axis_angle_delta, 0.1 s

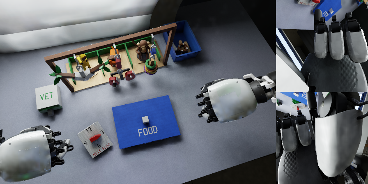R 345 -216 110, 0 0 -100, 3 -100 0, 30, tips 22 102 80, 26 49 87, 23 74 8, 41 72 -2, 58 70 -13. L 328 250 120, -6 -1 -100, 6 -100 1, 92, tips 30 -133 70, 33 -17 82, 15 -76 6, 30 -74 -6, 46 -72 -18. Camera 225 27 636, 36 -7 -93, -20 -98 0

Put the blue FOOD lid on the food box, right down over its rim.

done
